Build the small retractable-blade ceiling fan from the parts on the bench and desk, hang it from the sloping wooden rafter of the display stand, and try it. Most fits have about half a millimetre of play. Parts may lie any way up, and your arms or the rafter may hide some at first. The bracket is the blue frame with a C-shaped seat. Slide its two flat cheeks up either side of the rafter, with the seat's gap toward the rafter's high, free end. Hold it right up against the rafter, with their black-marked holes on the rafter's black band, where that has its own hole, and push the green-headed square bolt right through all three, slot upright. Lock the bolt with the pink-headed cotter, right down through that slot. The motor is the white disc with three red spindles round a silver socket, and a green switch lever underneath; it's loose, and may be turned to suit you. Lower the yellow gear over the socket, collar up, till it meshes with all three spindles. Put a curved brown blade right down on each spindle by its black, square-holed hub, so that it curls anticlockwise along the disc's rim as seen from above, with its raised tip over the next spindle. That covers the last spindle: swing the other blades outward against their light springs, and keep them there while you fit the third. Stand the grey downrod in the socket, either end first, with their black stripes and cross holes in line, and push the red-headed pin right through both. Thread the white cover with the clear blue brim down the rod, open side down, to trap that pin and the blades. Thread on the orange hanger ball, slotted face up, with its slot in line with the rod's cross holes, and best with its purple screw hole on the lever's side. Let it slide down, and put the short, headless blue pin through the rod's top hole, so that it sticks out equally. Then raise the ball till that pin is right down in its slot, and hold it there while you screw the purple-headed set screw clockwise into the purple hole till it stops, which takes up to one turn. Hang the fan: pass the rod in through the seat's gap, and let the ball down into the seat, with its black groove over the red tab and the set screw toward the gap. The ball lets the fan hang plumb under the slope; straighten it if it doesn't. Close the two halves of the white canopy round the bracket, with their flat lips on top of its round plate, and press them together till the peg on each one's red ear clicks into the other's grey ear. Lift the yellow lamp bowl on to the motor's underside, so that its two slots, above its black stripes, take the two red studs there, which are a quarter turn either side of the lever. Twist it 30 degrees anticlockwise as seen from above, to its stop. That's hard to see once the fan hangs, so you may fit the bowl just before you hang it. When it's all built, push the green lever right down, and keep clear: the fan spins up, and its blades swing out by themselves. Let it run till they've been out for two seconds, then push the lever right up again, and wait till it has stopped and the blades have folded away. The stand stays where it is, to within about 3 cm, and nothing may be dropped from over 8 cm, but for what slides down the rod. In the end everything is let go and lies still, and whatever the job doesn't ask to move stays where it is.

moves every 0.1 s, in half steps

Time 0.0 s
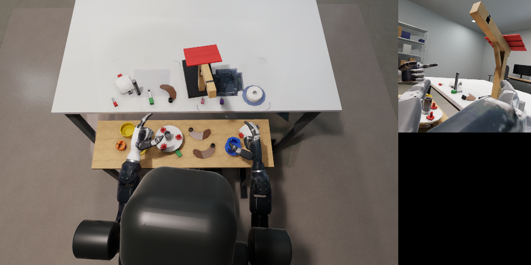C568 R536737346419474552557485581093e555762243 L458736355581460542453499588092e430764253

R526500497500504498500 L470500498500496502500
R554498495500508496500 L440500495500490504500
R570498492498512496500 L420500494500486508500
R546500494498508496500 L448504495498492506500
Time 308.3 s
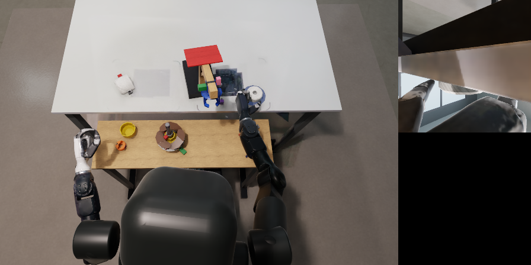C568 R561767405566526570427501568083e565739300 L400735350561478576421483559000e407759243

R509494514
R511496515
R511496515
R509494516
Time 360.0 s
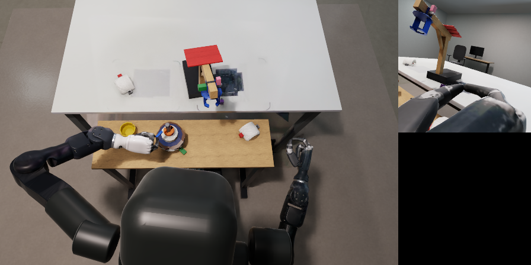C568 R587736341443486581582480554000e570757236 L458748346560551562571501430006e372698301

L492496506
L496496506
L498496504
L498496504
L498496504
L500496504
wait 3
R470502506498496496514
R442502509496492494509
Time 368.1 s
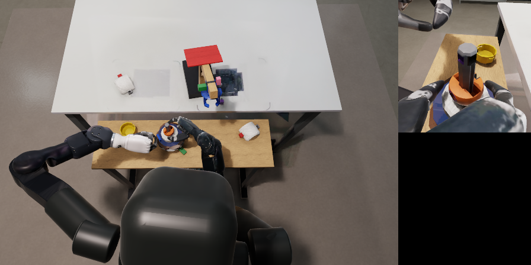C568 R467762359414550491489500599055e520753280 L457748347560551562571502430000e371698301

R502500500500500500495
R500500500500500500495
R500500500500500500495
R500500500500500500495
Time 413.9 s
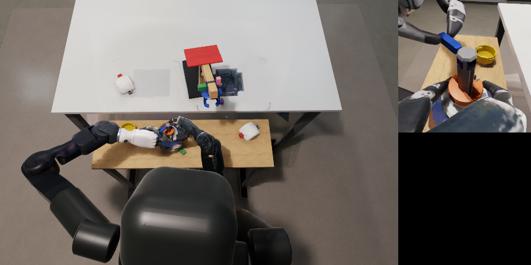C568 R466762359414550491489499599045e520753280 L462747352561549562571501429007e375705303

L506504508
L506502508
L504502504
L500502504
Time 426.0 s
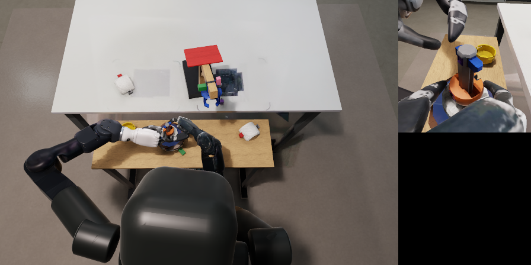C568 R467762359414550491489499599052e520753280 L464747352560551562570502429013e377705305

R500500500500500500507 L485500489500500498509
Re512502503 L485502489
Re512502505 L487500487500500500517
R502498504 L487500487500500500517
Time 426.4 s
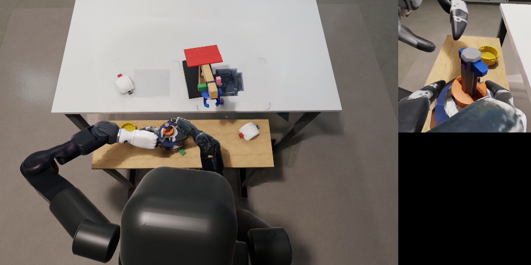C568 R466762358414550490488500599054e521753280 L462747350560551562570502429027e375704303

R504498504 L491500490500498500509
L494500496
hold
hold
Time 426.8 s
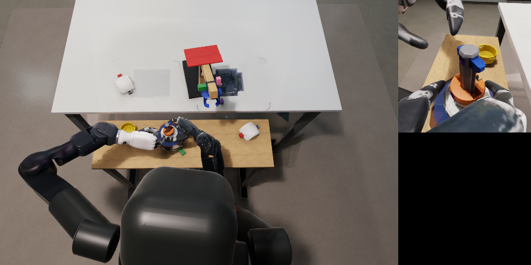C568 R466762358414550491489500599054e521753280 L461747350560551562571502429030e374704302

hold
hold
hold
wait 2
R518490503 L486490495495494486500
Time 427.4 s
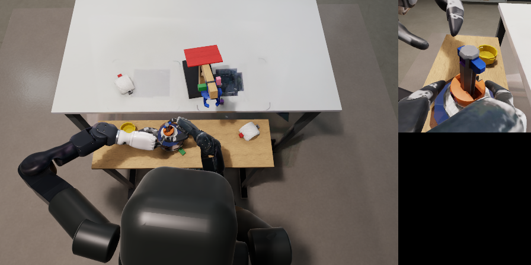C568 R466762358414549491489500599054e522753280 L461746349561550562571501430030e373704301

R538478504 L471480490489486475500
R550476507507496490500 L467478486484482471500
R553478511515492481500 L475478483482482471500
R551484513521488475500 L489472485482484471500
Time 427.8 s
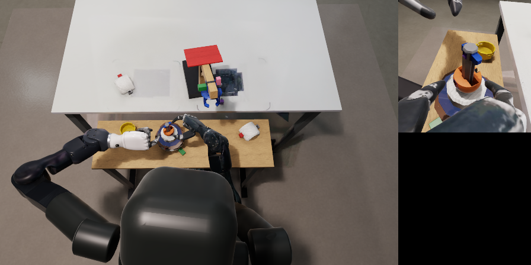C568 R474758359417555491485495599054e528753283 L457740348563543565577478440030e369706295

R547488514524486471500 L495468488482484471500
R545492516526486469496 L504464496482482471500
R545494516526486469500 L508462498483482473500
R543496516524486469500 L512460499481484473500
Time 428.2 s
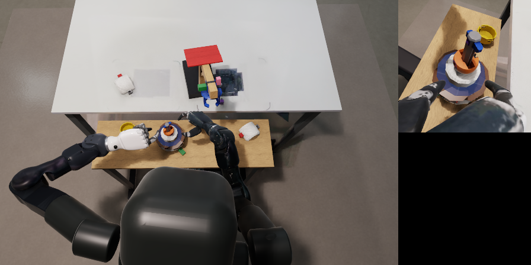C568 R482756362430571494474482595054e536752288 L458732348563539567577456454030e368708290

R543496516524486469500 L514458501480486471500
R541496516524484469500 L514456507482486471500e505530486
R541498516524486469500 L514456507480486471500e507536486
R541500516524486469494 L516460507478486469500
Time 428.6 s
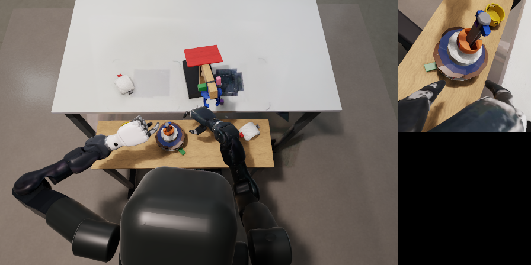C568 R488756364446584501460474588054e545750292 L460722350562535570570436470031e368712288

R539500516524486471494 L514466507478488471500
R539500520526486471495 L511466511478488471500
R537498520526486471500 L507464514478488471500
R537500518524486469500 L505466514478488471500e517542489
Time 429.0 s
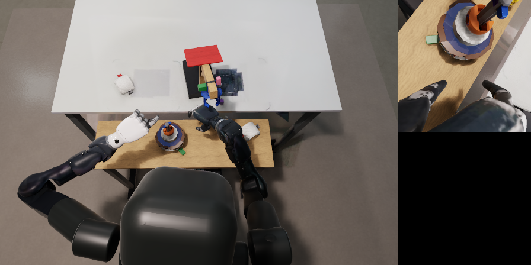C568 R495756367463592511446469578049e552747295 L460715354562534570558419488031e370716288

R537500518524488469500 L503470514480488471500e521550485
R537500518524486471494 L499478510478490469500
R535500518524486471494e561468519 L497484510476490469500
R537502520524486471495e567464520 L489486515476488469500
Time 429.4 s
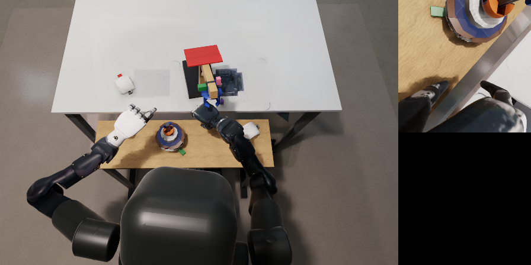C568 R499757369478595524432468566042e560743297 L459710357563532570541409506031e373724285

R545502524526488469500 L485488513478490469500e527552477
R550500527526490469500 L480494509478490469500e528558468
R539504520524486471500e553460517 L478502507476492467500
R533504518524486471495e555454521 L476510505474492467500
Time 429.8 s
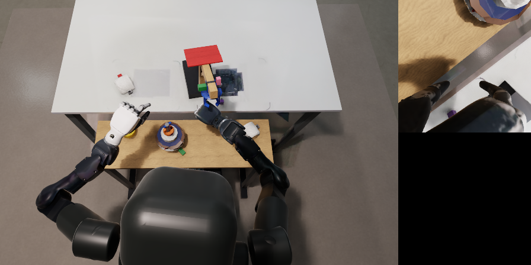C568 R504758372493592539420471553039e569738300 L454709359565530570520405522031e377732281

R545502526524488469495 L470508508476490469500e526548465
R546498530526490469500 L466514502478492469500e530554456
R537502524524488469500 L466520496478492465500
R531508520522486471500e535456518 L462530494476492467500
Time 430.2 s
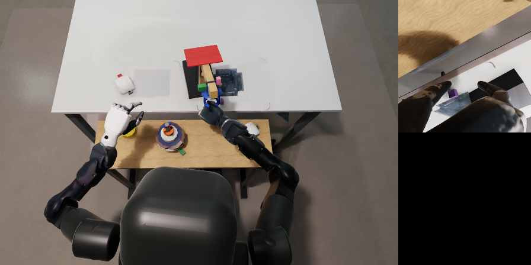C568 R511759377506584554411480541035e575732302 L447711360567527569498407538031e381739274

R533508522522486471500e537450520 L458530494478492467500
R544500532526488469500 L454528492480492467500e525538447
R542496536526490471500 L453532490478492467500e529540444
R532506530524488471500 L453538484478494465500
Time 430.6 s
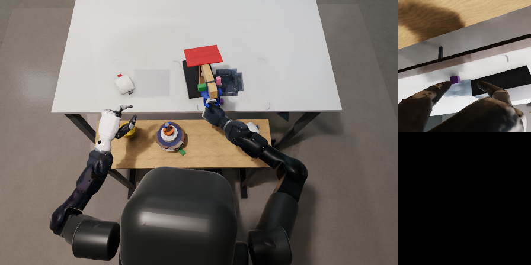C568 R517760382516570569405492529035e580725305 L439715359570520568476417550031e384745265

R528510529522488471500e511470515 L451542483480494465500
R524514531523488473500e507470518 L445542481482492467500
R524508537525486473500 L445542479482492467500
R523514547519490479500 L443542477482492465500
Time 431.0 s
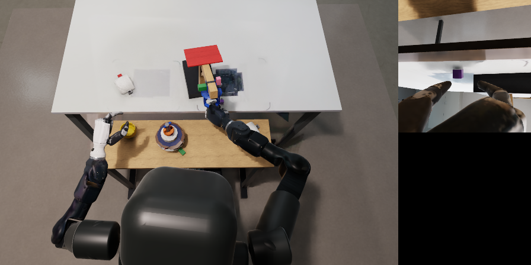C568 R521764388520555581402506519035e580722308 L429722356572512568456432559031e386747255

R519526555511494485500 L443542477484492465500e521516441
R510518538506500492500 L441542477486492465500e521514445
R497504514 L443540477486492463500
R490496503 L463530484491494478500
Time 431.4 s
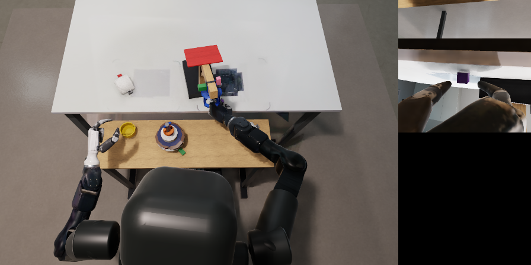C568 R524766393522551583402511519035e578721309 L418729352571502571439450562031e389749246

L467524486493496482500
L465520488495496476500
L463522490495496478500
L478516493495496486500
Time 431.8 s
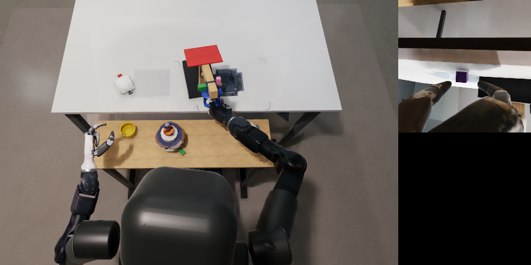C568 R524766394522551583402511519035e578721310 L413732350569495572432461562031e390750242

L480512495497496488500
L480508497499498488500
L480510497499498488500
L482508499499496490500
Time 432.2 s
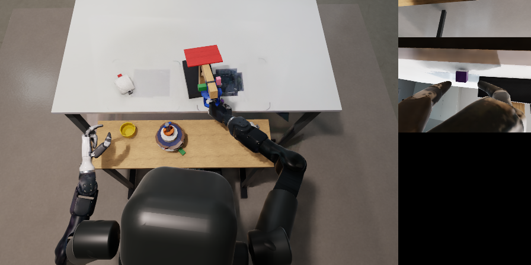C568 R524766394522551583402511519035e578721310 L409734349568490573429467562031e390750240

L484506499499496490500
L484506499499498488500
L484506497499498490500
L490504499500498494500
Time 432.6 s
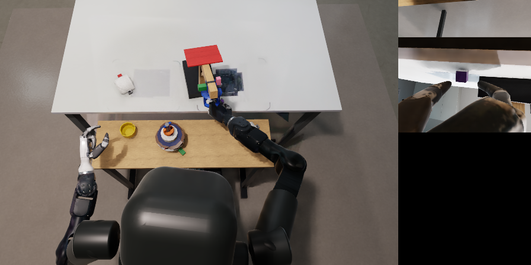C568 R524766394522551583402511519035e578721310 L407735349566487574426472561031e391750240

L496502498
Le512506499
hold
hold
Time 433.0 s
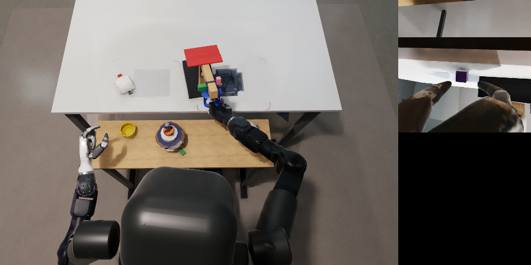C568 R524766394522551583402511519035e578721310 L406735349566486574426473561031e392751239

hold
hold
L488500503500498494500
L480500505499498488500
L478500505501498488500
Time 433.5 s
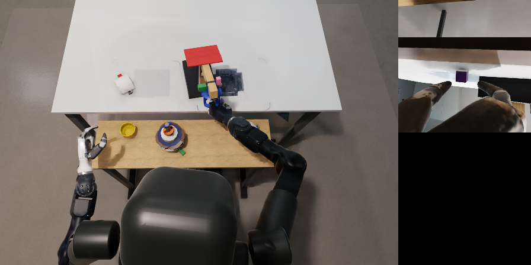C568 R524766394522551583402511519035e578721310 L404736349564484575424477561031e392751239

L484500505501498490500
L486500505501498490500
L488496505502498492500
L486496505502498492500
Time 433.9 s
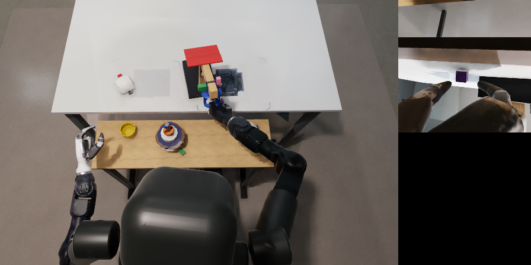C568 R524766394522551583402511519035e578721310 L401736349562480576421482559031e393751240

L488496505502500492500e514510505
L494496502e514510505
L500496502
hold
